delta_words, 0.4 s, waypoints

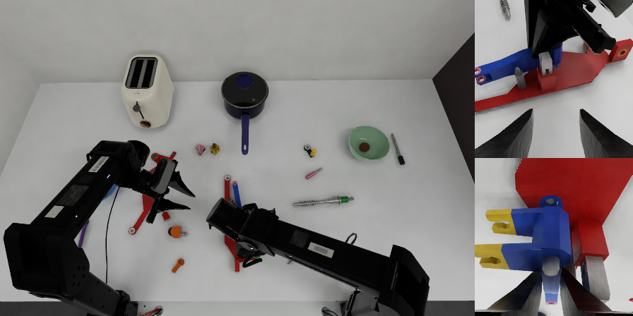R -1 744 203, -9 86 50, -99 0 -17, 14. L -135 684 210, 80 55 -23, -26 -2 -97, 33. Camera 805, -1 90 44, 100 1 0

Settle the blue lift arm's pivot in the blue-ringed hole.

R down 7 tipaway 0 close 14 L right 0 tipaway 0 open 1
